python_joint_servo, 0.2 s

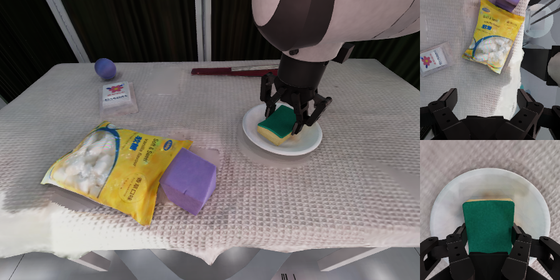R joints 9 12 0 -153 0 165 11, 410 -188 29, 0 0 -100, -74 -67 0, 57. L joints -1 -41 1 -154 0 112 44, 324 247 302, -2 -2 -100, -100 -2 2, 85. Camera 89 -31 319, 68 1 -74, 0 -100 -2
right.servo_j([0.158, 0.217, -0.005, -2.666, 0.008, 2.884, 0.193])
right.gripper.move(0.057)
left.servo_j([-0.013, -0.707, 0.017, -2.691, -0.009, 1.961, 0.766])
left.gripper.move(0.085)

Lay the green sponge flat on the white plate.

right.servo_j([0.158, 0.206, -0.005, -2.669, 0.007, 2.876, 0.193])
right.gripper.move(0.085)
